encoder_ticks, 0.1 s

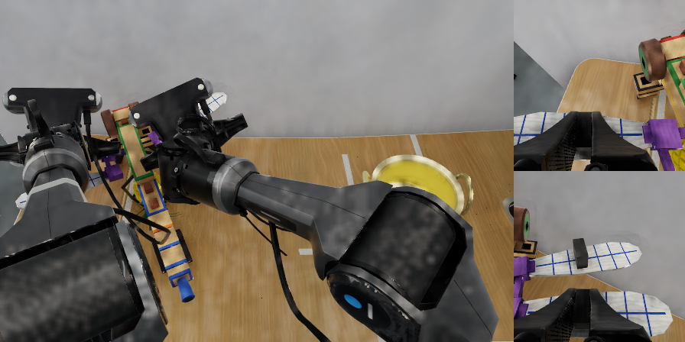R joints 50 109 -78 -64 40 69, 402 147 170, 81 10 -57, 31 -91 27, 12. L joints 27 85 -55 4 14 13, 369 361 166, 62 38 -68, 29 -92 -26, 11. Camera -51 43 661, 60 0 -80, 0 -100 0
2613,3285,1164,1317,2500,2830,12,2353,3011,1425,2090,2206,2200,11

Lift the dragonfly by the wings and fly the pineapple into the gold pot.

2626,3285,1150,1315,2529,2813,0,2336,2999,1415,2197,2222,2110,0
